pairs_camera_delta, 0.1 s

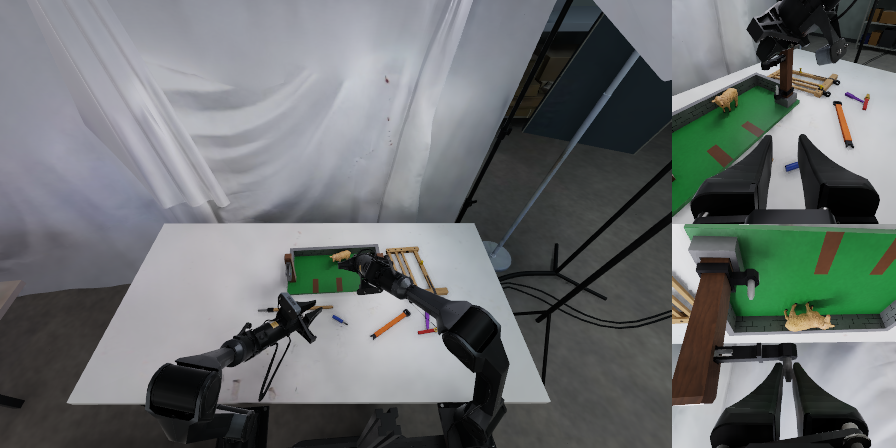R 77 121 956, -14 -4 99, -99 7 -14, 8. L -63 253 854, 72 -24 65, 64 57 -51, 23. Camera 967, -1 -66 -75

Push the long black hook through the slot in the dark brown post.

R: position x=+13 y=+0 z=+0 rotation rx=+0.0 ry=+0.1 rz=-0.1 grip=-3 | L: position x=+0 y=+0 z=+0 rotation rx=+0.0 ry=+0.1 rz=+0.0 grip=-1
